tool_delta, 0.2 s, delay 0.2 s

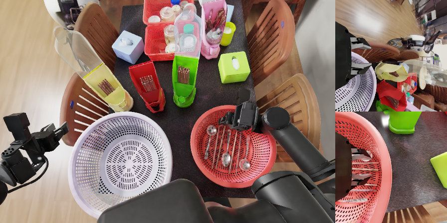R 193 875 231, -15 98 9, 95 17 -25, 47. L -475 636 176, -5 71 71, 100 0 7, 47. Camera 937, -9 94 33, 100 10 0

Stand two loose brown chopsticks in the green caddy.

R501496534497501501499 L500500500500500500499
